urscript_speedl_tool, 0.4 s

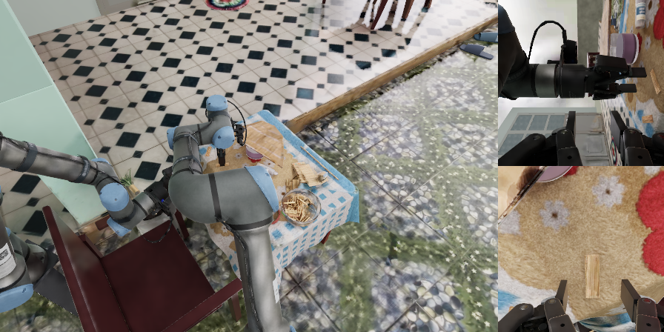R -115 1045 870, 0 100 0, 12 0 -99, 56. L -235 936 729, 64 0 77, 0 100 0, 37. Camera 1087, 0 78 62, 100 0 0

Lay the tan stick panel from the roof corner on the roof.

speedl(in_tool([0.000, 0.003, 0.046, 0.00, 0.00, -0.04]), a=5) # right
rq_move(92) # right
speedl(in_tool([0.000, 0.000, 0.000, 0.00, 0.00, 0.00]), a=5) # left
rq_move(149) # left
